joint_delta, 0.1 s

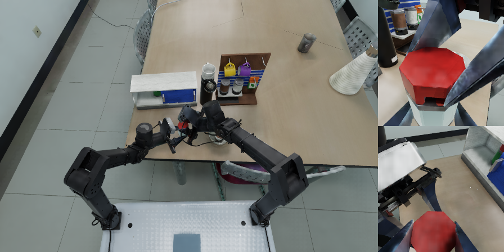R joints 31 93 68 -14 -28 -22, 349 -2 173, 33 76 -56, 92 -40 0, 44. L joints -28 101 43 42 38 11, 346 4 119, 39 -90 -22, -92 -40 1, 44. Camera -88 -31 921, 50 0 -87, -3 -100 -2

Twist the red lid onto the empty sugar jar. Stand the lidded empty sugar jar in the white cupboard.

R500500500501500499489 L500500500507496499488
